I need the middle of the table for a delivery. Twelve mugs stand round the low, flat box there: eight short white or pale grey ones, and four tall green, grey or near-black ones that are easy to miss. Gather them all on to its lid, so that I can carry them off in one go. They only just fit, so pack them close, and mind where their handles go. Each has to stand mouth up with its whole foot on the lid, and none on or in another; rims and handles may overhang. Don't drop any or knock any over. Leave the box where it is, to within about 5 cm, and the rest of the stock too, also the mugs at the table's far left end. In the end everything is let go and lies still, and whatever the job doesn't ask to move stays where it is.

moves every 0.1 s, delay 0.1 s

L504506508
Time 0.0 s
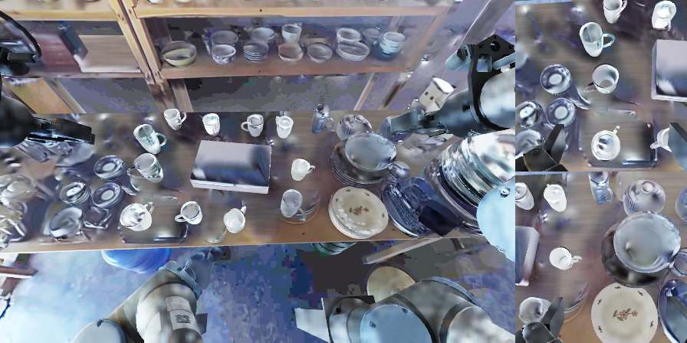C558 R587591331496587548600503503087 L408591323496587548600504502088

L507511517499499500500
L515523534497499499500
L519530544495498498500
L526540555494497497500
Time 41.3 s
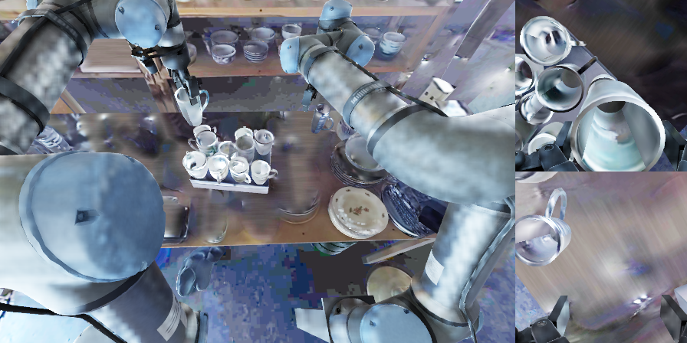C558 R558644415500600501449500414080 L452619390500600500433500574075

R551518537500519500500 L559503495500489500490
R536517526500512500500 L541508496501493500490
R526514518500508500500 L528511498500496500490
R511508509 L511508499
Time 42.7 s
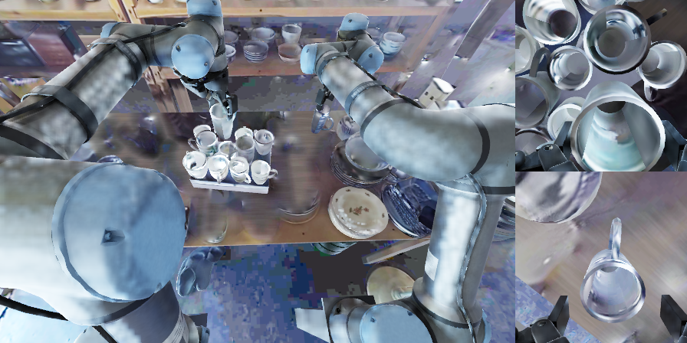C558 R577658429500600501429500429080 L474636388500600500423500564075

R500521500 L500542499
R500517500 L500533499
R500510500 L500519500
R500506500 L500511500
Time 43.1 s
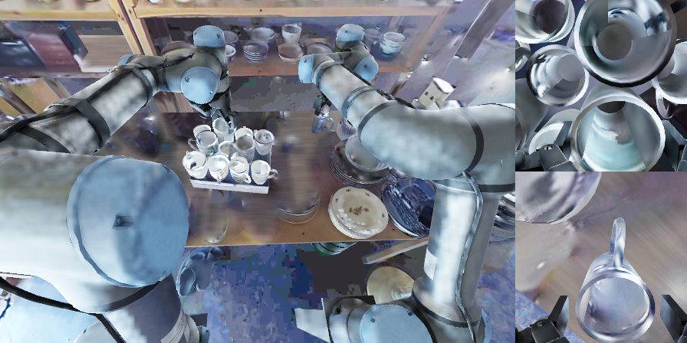C558 R577665429500600500429500429080 L474651388500600500423500564075

R500503500500500500460 L500503500500500500514
R500501500500500500460 L500501500500500500506
R500500500500500500460 L500500500500500500506
R500499500500500500460
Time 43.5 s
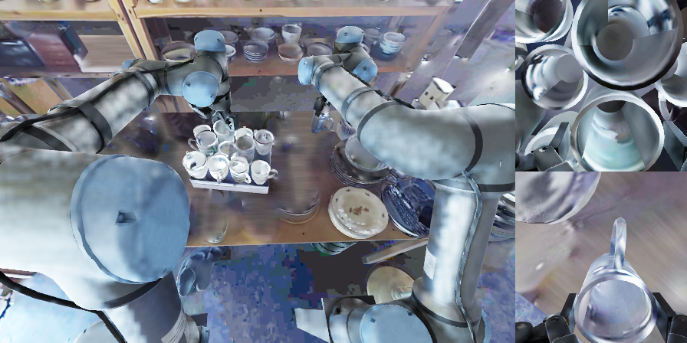C558 R577666429500600501429500429066 L474653388500600500423500564081

R499488499500499500460 L500491500
R498478498500499500460 L500482500
R487461488500497500490 L495468497
R476452479500496500490 L489461495
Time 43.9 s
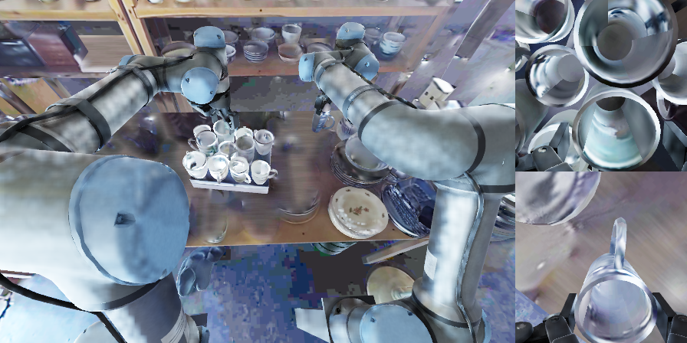C558 R576661428500600500430500429066 L474649388500600499423500564081

R462448465500494500490 L470458488501500500507
R456452458501493500490 L456460482501500500507
R451458451501492500490 L443464476501500500506
R449460451501491500490 L441467474
